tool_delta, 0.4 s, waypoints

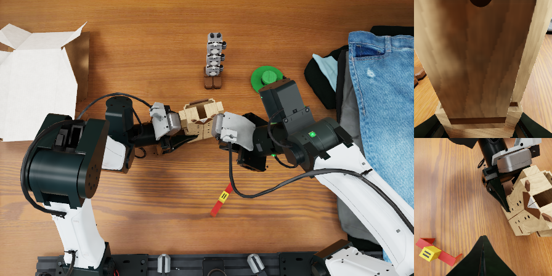R 54 698 218, -66 74 11, 16 -1 99, 0. L -21 818 304, 95 22 24, 24 2 -97, 46. Camera 866, 2 95 32, 100 -2 0

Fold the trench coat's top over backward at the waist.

R501500500500500500500 L488524484507500498495
